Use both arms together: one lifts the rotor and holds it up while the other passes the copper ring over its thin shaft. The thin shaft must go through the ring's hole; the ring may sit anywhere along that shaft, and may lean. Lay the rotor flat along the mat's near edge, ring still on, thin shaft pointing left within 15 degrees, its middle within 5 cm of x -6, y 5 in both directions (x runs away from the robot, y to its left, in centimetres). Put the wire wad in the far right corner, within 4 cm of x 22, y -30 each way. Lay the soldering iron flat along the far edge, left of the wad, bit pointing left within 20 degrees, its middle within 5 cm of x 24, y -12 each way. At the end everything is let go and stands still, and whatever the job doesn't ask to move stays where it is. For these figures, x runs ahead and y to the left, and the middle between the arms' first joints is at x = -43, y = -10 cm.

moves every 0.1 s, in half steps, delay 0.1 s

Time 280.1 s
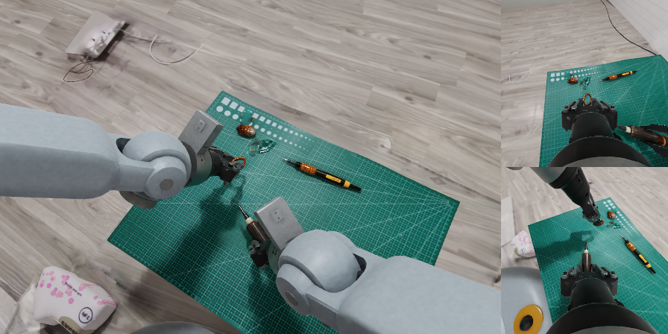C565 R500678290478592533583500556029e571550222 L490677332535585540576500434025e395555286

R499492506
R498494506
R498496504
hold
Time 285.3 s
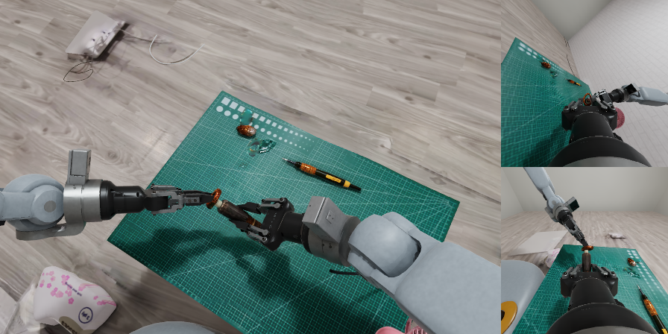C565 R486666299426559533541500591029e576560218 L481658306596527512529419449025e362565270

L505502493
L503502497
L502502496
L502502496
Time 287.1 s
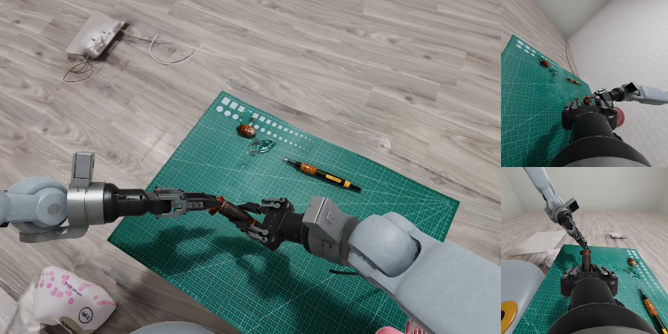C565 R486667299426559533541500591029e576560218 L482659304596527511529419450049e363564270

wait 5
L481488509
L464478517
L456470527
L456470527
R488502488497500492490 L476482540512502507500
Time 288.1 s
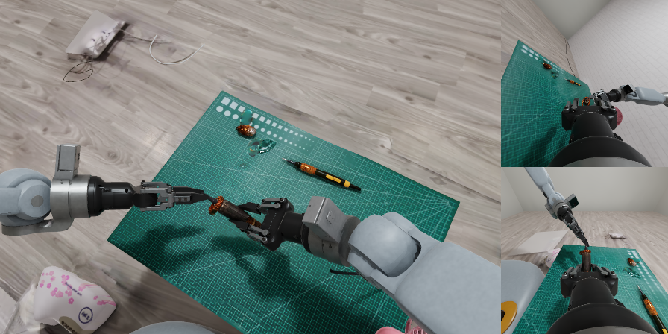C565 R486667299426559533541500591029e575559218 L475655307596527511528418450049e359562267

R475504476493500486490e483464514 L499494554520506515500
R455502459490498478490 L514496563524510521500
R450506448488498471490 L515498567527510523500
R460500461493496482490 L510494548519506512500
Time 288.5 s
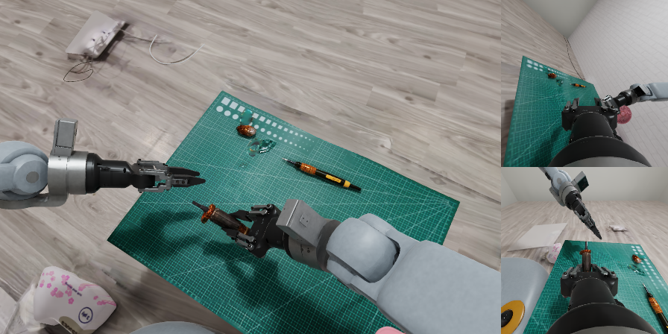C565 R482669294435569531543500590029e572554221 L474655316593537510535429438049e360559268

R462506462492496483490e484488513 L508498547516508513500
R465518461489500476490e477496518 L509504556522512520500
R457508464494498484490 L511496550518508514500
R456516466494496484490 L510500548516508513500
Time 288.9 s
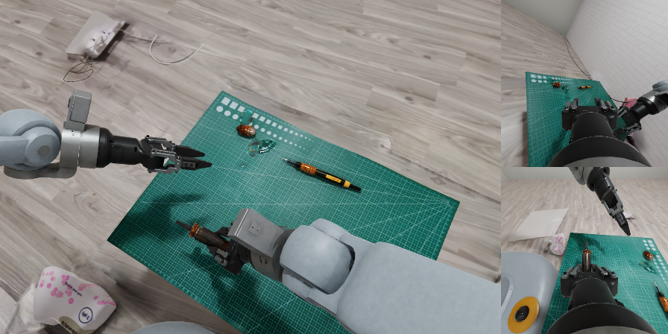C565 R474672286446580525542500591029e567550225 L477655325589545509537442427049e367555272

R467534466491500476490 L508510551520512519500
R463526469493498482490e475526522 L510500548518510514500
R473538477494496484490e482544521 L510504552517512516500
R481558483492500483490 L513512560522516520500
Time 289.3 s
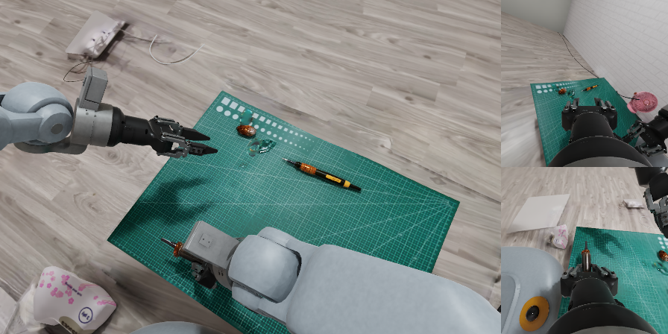C565 R468678280457588520541500591029e560552231 L479657334584554508537456418049e374553277

R485542489494500489490 L513504547516510513500e533500519
R493528497 L509510545513510514500e534506517
R505528504 L511520555517516521500
R504528502 L525520568524522521500
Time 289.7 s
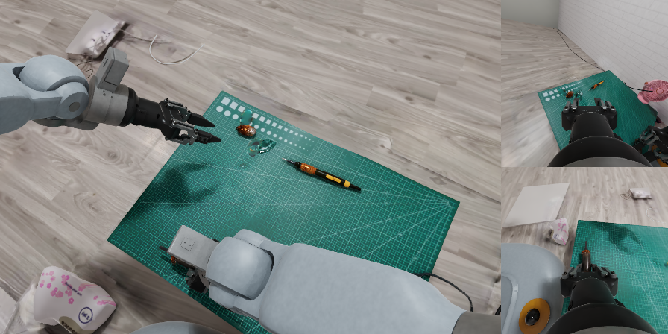C565 R466685279463591517541500591029e556558234 L481660343577563507533470410049e383553281

R503522499 L523526569523522523500
R504512502500500500517e505516498 L521538563520522524500
R504506500500500500517e506510496 L521544561518522523500
R503502499500500500515 L511530540512512514500
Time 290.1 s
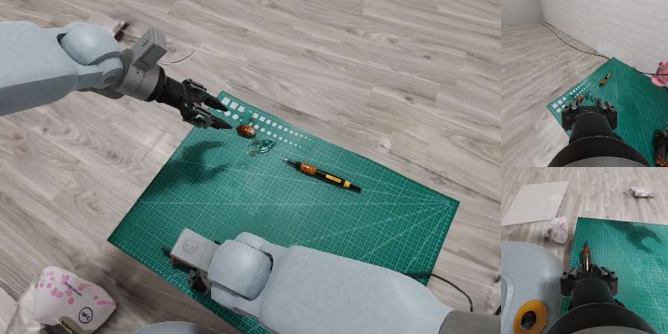C565 R466688279462591517541500591035e555561235 L486666354567574505519488403049e400555287

R505504498501500498505 L512536529512512512500
R505504498 L518554525514518517500
R506504496 L524548515511516516500
R509480495 L508522512504506506500
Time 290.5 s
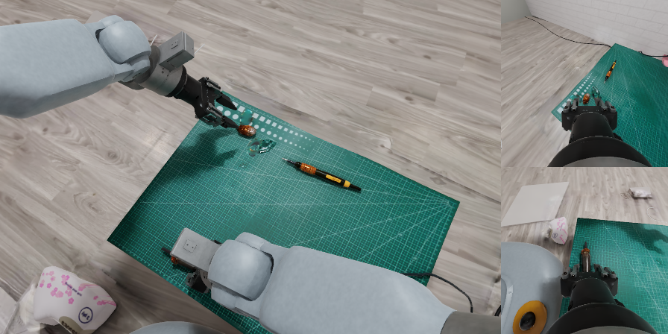C565 R466688279462591517541500591044e556560234 L490675359560580504509498400049e412561289

R513456495 L495504511
R512432498 L498498506
R513428499
R512436498
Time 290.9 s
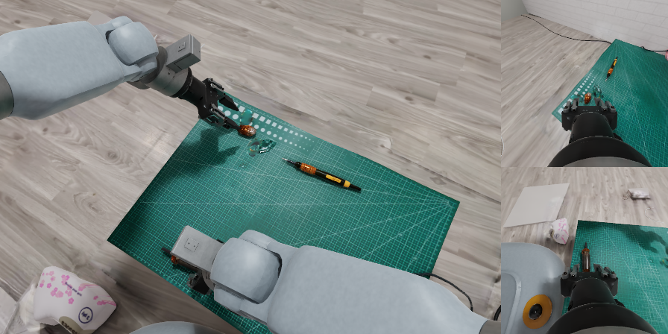C565 R468680277463591517542500591044e559555232 L490676360559581504508499400049e415563289

R510448498500500500540
R508458497500500500540
R506464501503500499540
R504470500501500498527
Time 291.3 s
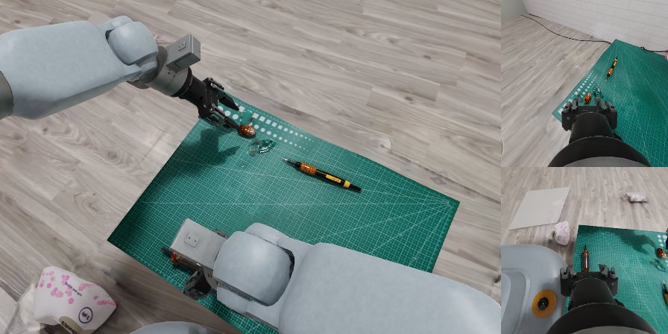C565 R470670277463591517542500591080e562548229 L490676360559581504508500400049e415563289

R504476500500500500515e493466495
R504480500500500500506e493468497
R507488499
R503490497
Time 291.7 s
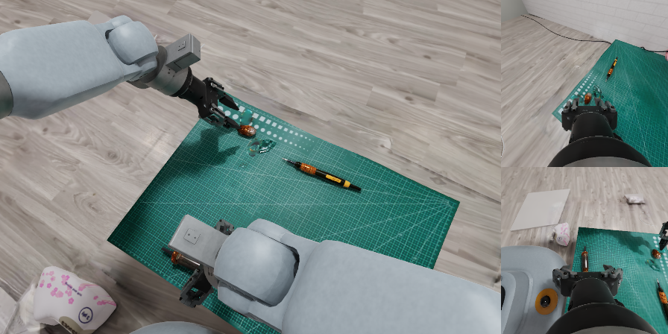C565 R470666277463591517542500591100e561543228 L490676360559581504508500400049e415563289

R503490497
R503488499
R503488499e493478497
R502490501e492478499
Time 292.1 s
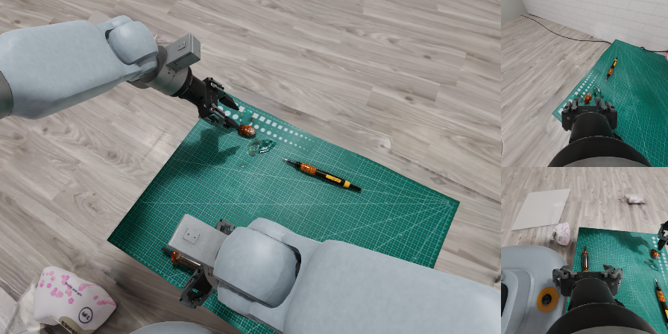C565 R471664276463591517542500591100e561541227 L490676360559581504508500400049e415563289

R504498500
hold
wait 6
L512526497
L525552491500502500500
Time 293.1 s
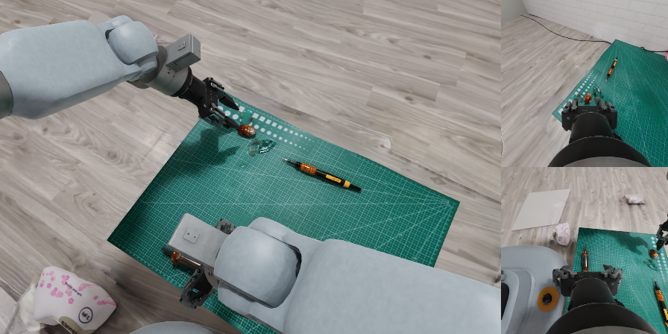C565 R471663276463591517542500591100e560539227 L491676360559581504508500400049e415564289

L526562490
L519556497
L510536507
L506524502
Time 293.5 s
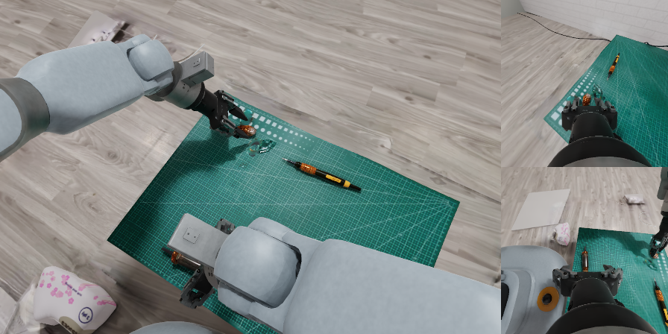C565 R471663276463591517542500591100e560539227 L496687359559581503507499400049e421572289

L501510503502500501460
L501504503502500501460
L500504500500500500461
L498504499500500500481
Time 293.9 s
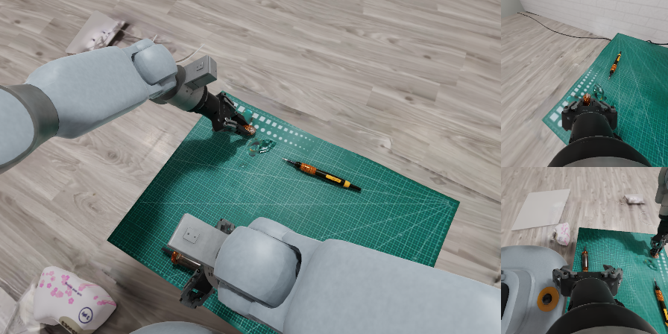C565 R471663276463591517542500591100e560539227 L496688359559581504507500400017e422574289

L497504501500500500487
L498502499500500500487
L498502499500500500487
L500484500
L500466500
L500438504
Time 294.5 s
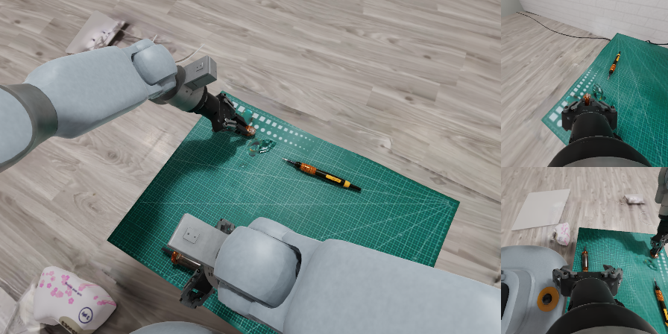C565 R471663276463591517542500591100e560539227 L496687359559581504506500400014e421573289

L499422502
L499446502
L500480500
L498504495
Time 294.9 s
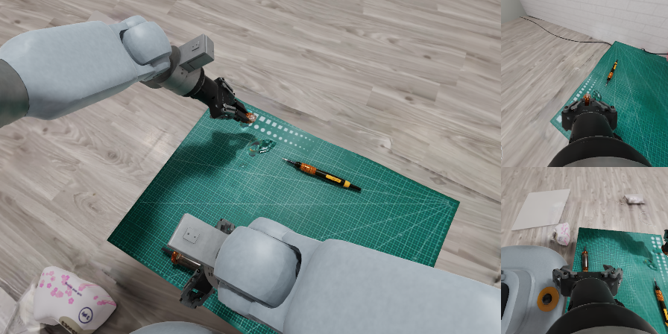C565 R471663276463591517542500591100e560539227 L497676360559581504507500400014e418564289

hold
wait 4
R507500490 L505488498
R514500482 L509476493501498498490
R523500473 L532464481502494496490
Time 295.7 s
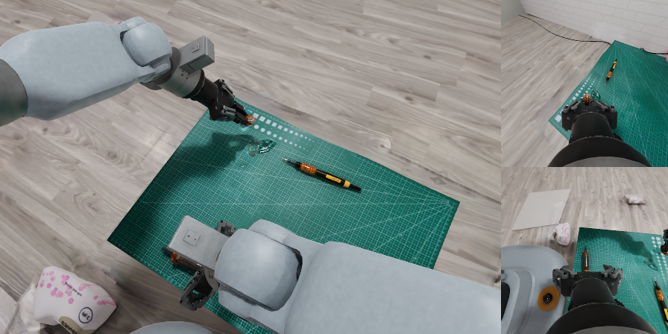C565 R472663275463591517541500591100e561538226 L497675359558581504507500400014e418562289

R526498470 L551464468500492496490
R523498471 L559470460498496495490
R522500475 L558478462499496493490
R523500473e510482482 L561482459499494493490
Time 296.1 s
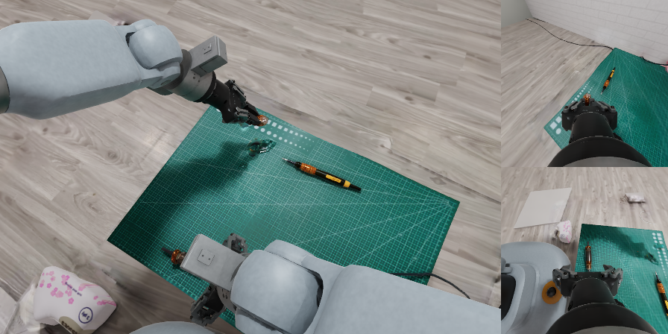C565 R476663269463591517541500591100e565537222 L504670354560580508512500401014e417556289

R523500471e511480481 L567484450498496495490
R517500481 L547488466
R516500483 L548492469500498496490
R518500477 L555494469500492496490e502504501
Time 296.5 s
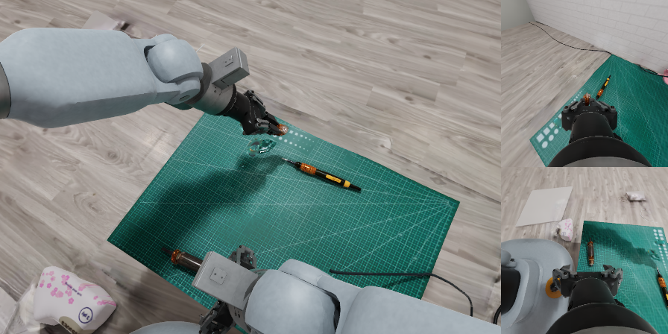C565 R479663265463591516541500591100e567534219 L514668348562578510516500401014e418553289

R523500473 L570492449498494495490e506504501
R514500482 L548494464
R516500483e503484488 L545500465500498496490
R520498478e504480485 L554502465501494494490
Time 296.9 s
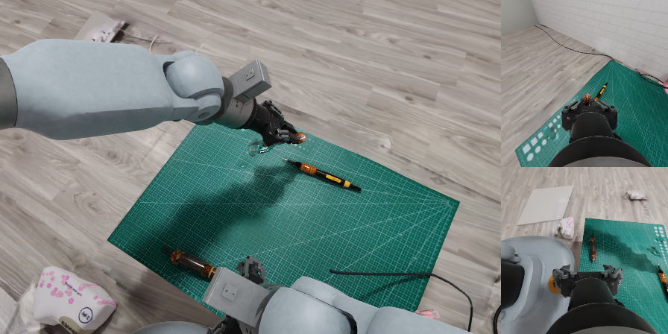C565 R483663260463591517541500591100e570533216 L524667342563576513521500402014e419554289

R525500472 L571502446499496493490
R516500483 L544502463
R513500484 L543502466497498497490
R516498483 L554504466498494495490
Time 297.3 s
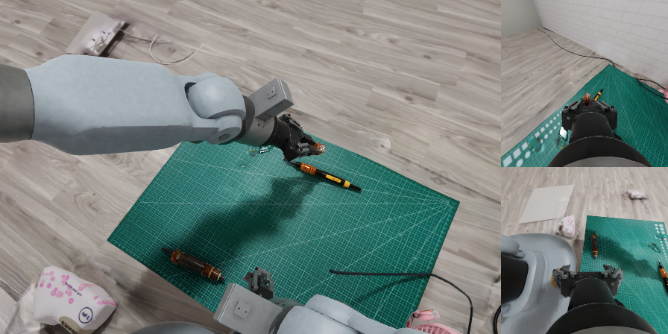C565 R486663256463591516541500591100e571531213 L534667335565574515524499403014e423555289

R518500477 L570506449498494495490
R513500486 L544504463e511522500
R508500491 L543504466498498495490e510526502
R508500492e498488495 L553506468499494493490
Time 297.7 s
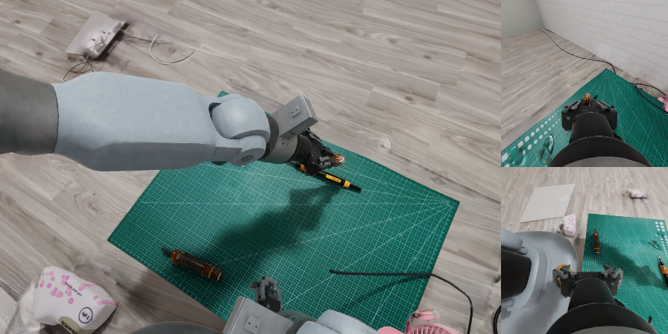C565 R489663253463592516541500591100e573530211 L543668329566573518528498404014e427558289

R509500489e499488493 L568512453499494493490
R508500492 L546506463
R503500497 L541510465497498497490
L552512470498494495490
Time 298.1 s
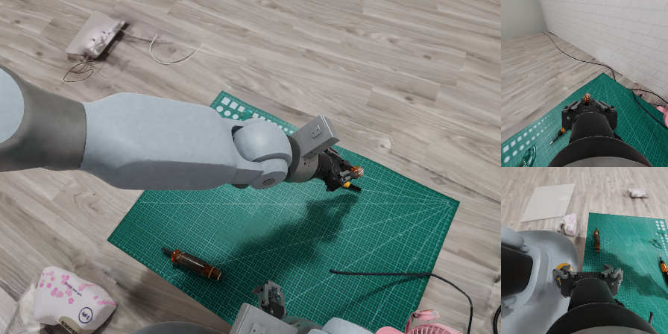C565 R490663251463592516541500591100e573529210 L553670323568570520531497405014e432562288

L568516453499494493490e538542492
L540512472500496496490e519532495
L540516474498496495490
L550522476499494493490
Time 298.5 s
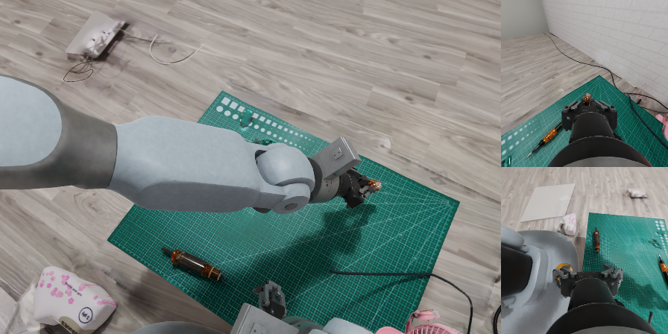C565 R490663251463591517542500591100e573529210 L562673316569568522535495406014e437568287

L562532457499496493490
L537522475
L526530485499496497490
L525542493498492495490
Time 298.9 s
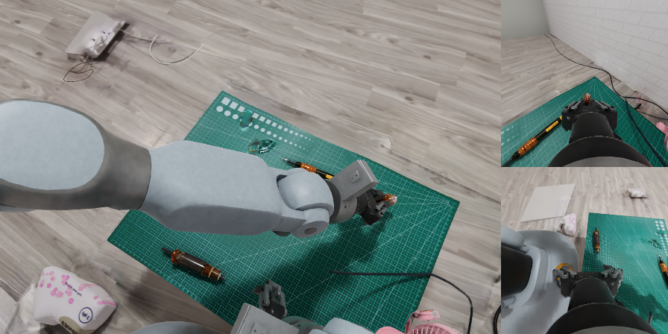C565 R490663251463591517542500591100e573529210 L571678311571566525538494407014e445576284

L519548486497496497490
L507542494
L501524507
L502520501
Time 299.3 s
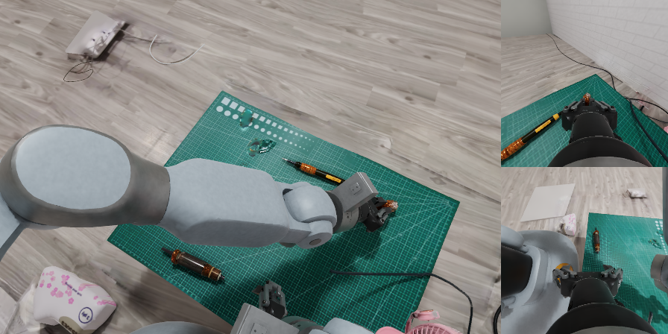C565 R490663251463591517542500591100e573529210 L573686309572565525539492408014e447581282

L503508499501500498529
L503502499501500498529
L503500499500500500525
L503502499500500500508
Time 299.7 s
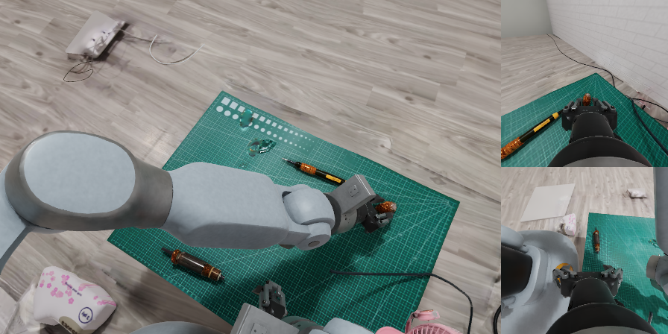C565 R490663251463591517542500591100e573529210 L573688309572565525539493408038e448583282

hold
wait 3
L491478496
L481456494
L475434492
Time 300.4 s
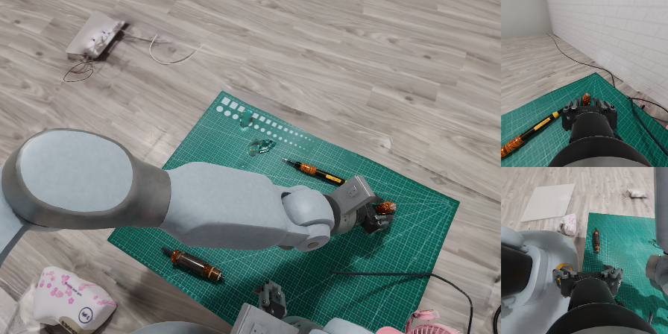C565 R490663251463591517542500591100e573529210 L572686309572565526539493408042e447581283

L476430490
L480440487
L483450488500502500540
L485460489500502500540
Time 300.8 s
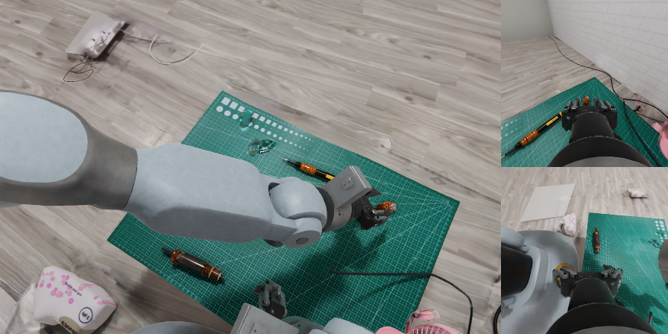C565 R490663251463591517542500591100e573529210 L567674308572565526539493408047e440572286

L488464493498500499540
L490472493498500499531
L493476495500500500520
L494480498500500500510
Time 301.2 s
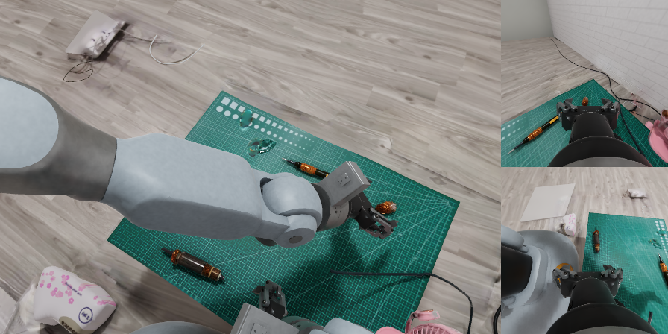C565 R490663251463591517542500591100e573529210 L565669306572565525539492408096e436568287

L496482498
L494486499
L494486498
L496486498
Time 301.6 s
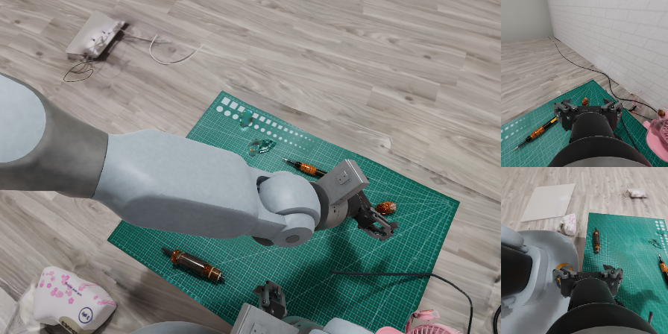C565 R490663251463591517542500591100e573529210 L564666306572565525539492408102e435566288

L498486499
L498488499
L498492499
L498494499
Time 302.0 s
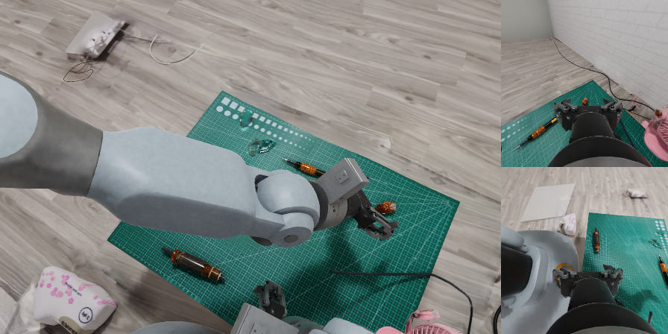C565 R490663251463591517542500591100e573529210 L563665306572565525539492408102e434565288

L500496500
L499496502
L499496502
L499496502
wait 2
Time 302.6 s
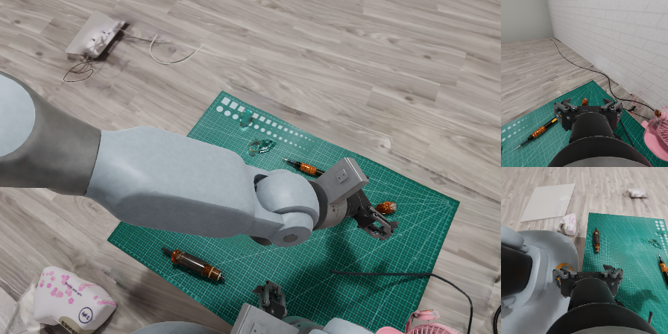C565 R490663251463591517542500591100e573529210 L563664306572565525539492408102e434565288

hold
hold
hold
hold
